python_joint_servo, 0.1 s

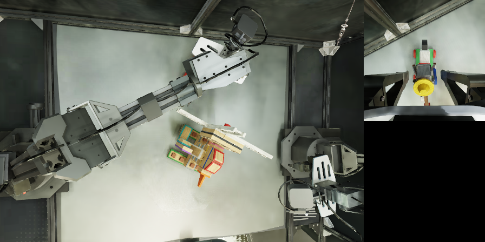R joints 8 -29 34 0 85 -1, -31 -273 198, -1 1 -100, -98 -19 1, 46. L joints 26 37 -36 11 76 -36, 292 -24 134, 26 -13 -96, -46 -89 0, 53. Camera 144 198 711, -3 -24 -97, 1 -97 24
right.servo_j([0.143, -0.511, 0.599, -0.003, 1.488, -0.020])
right.gripper.move(0.046)
left.servo_j([0.454, 0.643, -0.623, 0.191, 1.328, -0.621])
left.gripper.move(0.053)

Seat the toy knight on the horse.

right.gripper.move(0.047)
left.servo_j([0.441, 0.607, -0.662, 0.195, 1.382, -0.622])
left.gripper.move(0.054)
